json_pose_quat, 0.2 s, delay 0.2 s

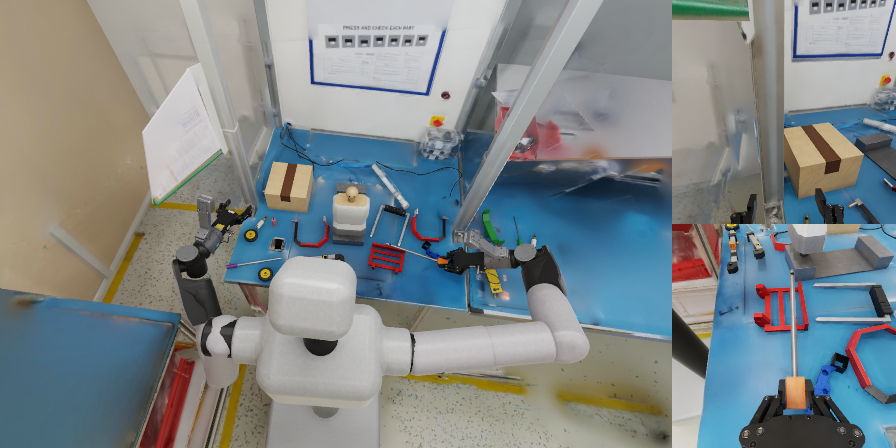R 363 -363 62, 17 78 -60, 97 -22 -1, 22. L 469 325 152, 93 -26 -27, -26 -97 2, 70. Camera -199 -34 1173, 52 3 -85, 7 -100 1
{"right": {"position": [0.363, -0.363, 0.062], "rotation": [0.280, -0.701, -0.557, -0.346], "gripper": 0.022}, "left": {"position": [0.469, 0.325, 0.152], "rotation": [0.086, 0.791, -0.100, 0.597], "gripper": 0.070}}

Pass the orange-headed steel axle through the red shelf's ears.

{"right": {"position": [0.349, -0.400, 0.072], "rotation": [0.252, -0.711, -0.576, -0.316], "gripper": 0.000}}
